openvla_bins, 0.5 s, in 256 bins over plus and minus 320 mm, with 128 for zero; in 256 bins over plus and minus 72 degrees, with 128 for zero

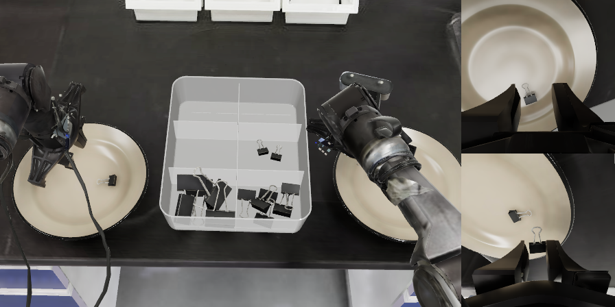R 222 -6 903, 31 18 93, -89 -30 35, 17. L -255 -1 884, 7 35 93, 28 -91 32, 28. Camera 853, 1 -53 -84

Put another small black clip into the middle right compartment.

119 124 128 130 122 124 40 132 130 129 126 126 117 112
